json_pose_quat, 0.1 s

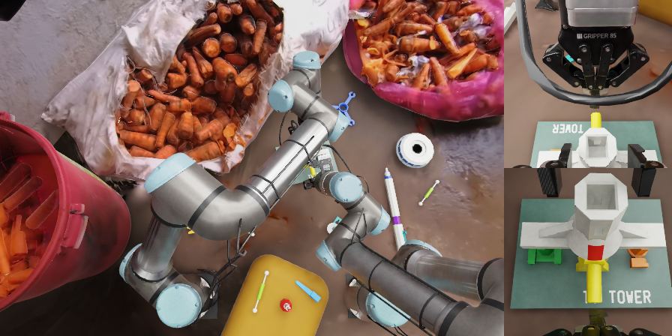R 388 -132 71, 27 7 -96, 23 -97 -1, 0. L 485 -108 136, -56 -15 -81, -23 97 -2, 53. Camera 139 92 1265, 24 0 -97, 0 -100 0
{"right": {"position": [0.388, -0.132, 0.071], "rotation": [0.018, -0.984, -0.113, -0.137], "gripper": 0.000}, "left": {"position": [0.485, -0.108, 0.136], "rotation": [0.303, 0.108, -0.946, 0.045], "gripper": 0.053}}

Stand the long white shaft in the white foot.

{"right": {"position": [0.363, -0.190, 0.092], "rotation": [0.012, -0.993, -0.101, -0.054], "gripper": 0.040}, "left": {"position": [0.487, -0.061, 0.180], "rotation": [0.327, 0.236, -0.912, 0.072], "gripper": 0.043}}
